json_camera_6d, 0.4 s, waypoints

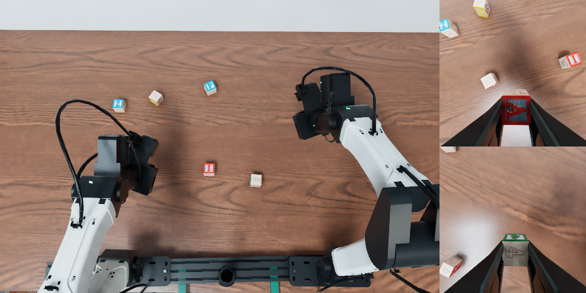R 227 -68 858, -16 -6 99, 93 -35 13, 30. L -191 59 808, 15 -9 98, 94 32 -11, 30. Camera 892, 0 -34 -94
{"right": {"position": [0.227, -0.068, 0.858], "rotation": [-0.334, -0.936, -0.115, 0.929, -0.347, 0.128], "gripper": 0.030}, "left": {"position": [-0.191, 0.059, 0.808], "rotation": [0.301, -0.944, -0.134, 0.942, 0.317, -0.113], "gripper": 0.030}}

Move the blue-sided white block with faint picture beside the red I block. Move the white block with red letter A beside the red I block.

{"right": {"position": [0.060, -0.054, 0.869], "rotation": [-0.607, -0.781, -0.149, 0.746, -0.624, 0.234], "gripper": 0.000}, "left": {"position": [-0.030, 0.123, 0.808], "rotation": [0.585, -0.799, -0.137, 0.768, 0.600, -0.222], "gripper": 0.001}}
